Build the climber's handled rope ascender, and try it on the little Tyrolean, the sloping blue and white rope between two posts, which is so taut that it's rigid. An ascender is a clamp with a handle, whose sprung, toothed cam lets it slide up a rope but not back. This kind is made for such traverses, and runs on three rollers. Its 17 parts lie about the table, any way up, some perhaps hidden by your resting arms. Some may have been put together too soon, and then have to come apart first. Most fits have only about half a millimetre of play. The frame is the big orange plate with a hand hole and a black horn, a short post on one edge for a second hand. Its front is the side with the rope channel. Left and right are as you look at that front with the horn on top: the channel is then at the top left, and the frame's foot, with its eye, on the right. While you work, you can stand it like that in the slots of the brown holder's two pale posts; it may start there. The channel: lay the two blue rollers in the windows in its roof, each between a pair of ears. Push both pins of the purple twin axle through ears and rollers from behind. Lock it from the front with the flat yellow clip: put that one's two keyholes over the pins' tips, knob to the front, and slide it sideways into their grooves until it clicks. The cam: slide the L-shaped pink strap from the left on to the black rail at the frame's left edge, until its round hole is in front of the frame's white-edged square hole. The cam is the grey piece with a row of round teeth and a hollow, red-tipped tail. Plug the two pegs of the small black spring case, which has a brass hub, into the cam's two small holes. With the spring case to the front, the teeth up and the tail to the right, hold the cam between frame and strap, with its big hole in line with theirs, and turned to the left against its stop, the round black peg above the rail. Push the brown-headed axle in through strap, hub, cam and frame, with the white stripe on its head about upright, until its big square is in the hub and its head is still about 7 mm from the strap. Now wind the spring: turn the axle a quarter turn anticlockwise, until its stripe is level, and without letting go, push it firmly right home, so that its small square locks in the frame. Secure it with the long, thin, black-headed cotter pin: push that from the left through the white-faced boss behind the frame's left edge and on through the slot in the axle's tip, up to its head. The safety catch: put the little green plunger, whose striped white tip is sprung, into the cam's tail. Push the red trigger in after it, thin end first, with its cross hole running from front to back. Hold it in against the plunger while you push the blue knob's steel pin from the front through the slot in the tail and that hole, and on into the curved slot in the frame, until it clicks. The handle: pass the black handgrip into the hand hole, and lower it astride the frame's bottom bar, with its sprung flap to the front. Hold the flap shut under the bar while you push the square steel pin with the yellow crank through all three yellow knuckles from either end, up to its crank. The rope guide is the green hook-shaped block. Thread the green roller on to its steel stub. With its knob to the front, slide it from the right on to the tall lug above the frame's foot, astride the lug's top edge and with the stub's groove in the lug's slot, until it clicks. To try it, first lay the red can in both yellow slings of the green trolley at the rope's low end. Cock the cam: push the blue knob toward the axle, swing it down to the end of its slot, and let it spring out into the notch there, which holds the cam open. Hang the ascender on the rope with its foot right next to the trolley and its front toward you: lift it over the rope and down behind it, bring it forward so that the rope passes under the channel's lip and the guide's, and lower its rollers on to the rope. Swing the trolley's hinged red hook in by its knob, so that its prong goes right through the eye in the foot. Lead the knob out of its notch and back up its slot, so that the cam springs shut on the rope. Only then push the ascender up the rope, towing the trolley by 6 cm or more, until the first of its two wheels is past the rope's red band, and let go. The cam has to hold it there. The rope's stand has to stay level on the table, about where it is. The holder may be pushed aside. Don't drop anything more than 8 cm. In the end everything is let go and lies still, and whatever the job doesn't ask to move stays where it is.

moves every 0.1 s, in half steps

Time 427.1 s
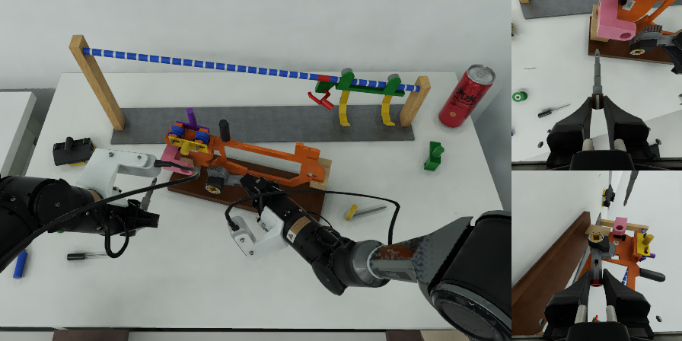C560 R493653332440528575470405511018 L448647313519593530597487479018

R478450514510494511490 L584484492505516484490
R476444510513494511490 L552504509498508492490
R478444509512494510490 L530520518494504497490
R478446509512494510490 L516524514491500500490
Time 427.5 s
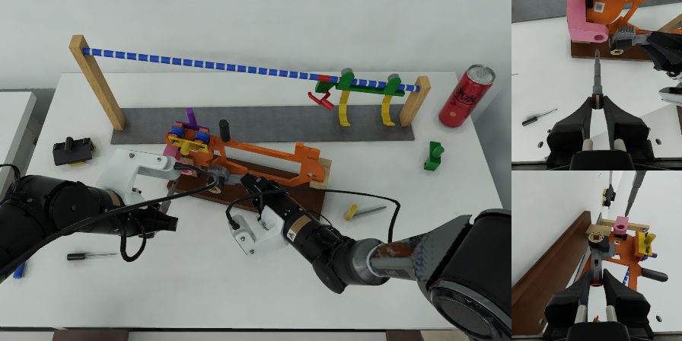C560 R493653332440528575470405512018 L455647313524592529595483474018

R478446509512494510490 L511520508493500499490
R481450508512494510490 L510510506
R488464504508496507490 L509508504
R495478503505498504490 L507506505
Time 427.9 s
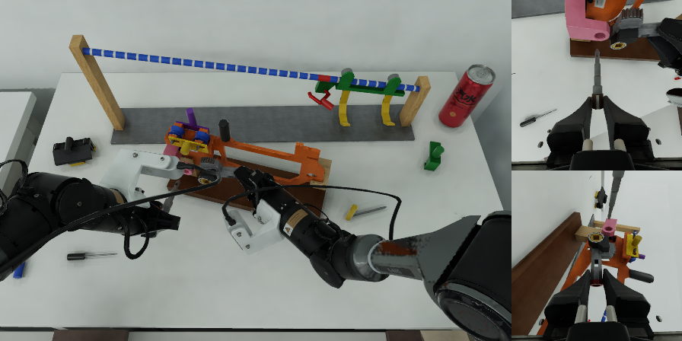C560 R491648333437523574473404507018 L456648313524593527595483474018

R498490501 L507506505
R501494502 L506506503
L504504503
hold
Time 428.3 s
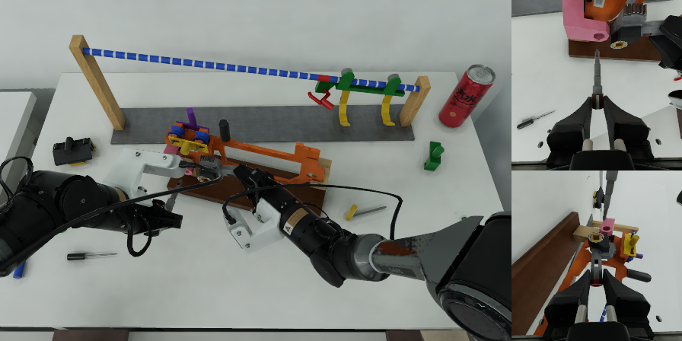C560 R490647333437522574473404506018 L457649314525593527595482474018

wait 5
R500498504
R501496511
R500494513501502502490
R500496513
